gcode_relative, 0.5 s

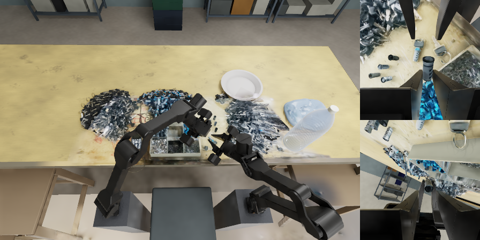R 275 -133 117, 69 60 -41, -72 59 -36, 23. L 311 -92 99, -2 -49 -87, -75 59 -31, 11. Camera -121 38 908, 53 -3 -85, -2 -100 2

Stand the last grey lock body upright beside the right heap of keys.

T1 G91 G1 X-1.6 Y0.0 Z-3.8 A0.0 B-0.2 C-0.1 S23.7
T2 G91 G1 X-2.1 Y-6.0 Z1.3 A-0.7 B-0.4 C-1.2 S6.3
